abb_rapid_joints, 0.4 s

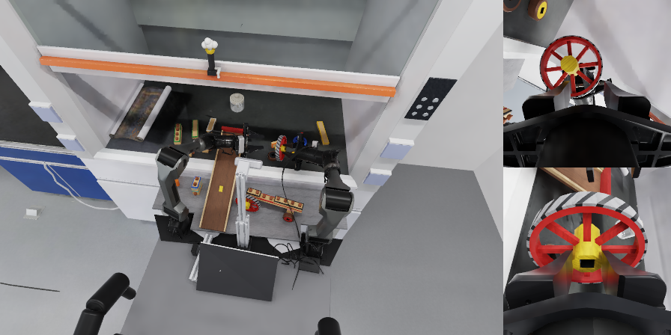R joints 2 84 -50 79 52 13, 338 -121 149, 46 78 -42, 61 7 79, 28. L joints -18 98 -57 74 -60 8, 334 -8 178, 26 -96 -11, 50 4 86, 44. Camera -461 -101 1108, 57 10 -82, 17 -98 1
T_ROB_R: MoveAbsJ [1.5,84.0,-50.3,78.9,52.3,12.6], vmax, fine, tool0;
T_ROB_R: g_MoveTo 27.6;
T_ROB_L: MoveAbsJ [-17.6,97.9,-56.9,74.3,-59.8,8.0], vmax, fine, tool0;
T_ROB_L: g_MoveTo 43.6;

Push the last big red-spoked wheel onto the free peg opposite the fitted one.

T_ROB_R: MoveAbsJ [1.6,83.0,-50.7,80.5,55.6,12.5], vmax, fine, tool0;
T_ROB_R: g_MoveTo 12.0;
T_ROB_L: MoveAbsJ [-18.4,100.8,-55.9,72.0,-63.5,7.4], vmax, fine, tool0;
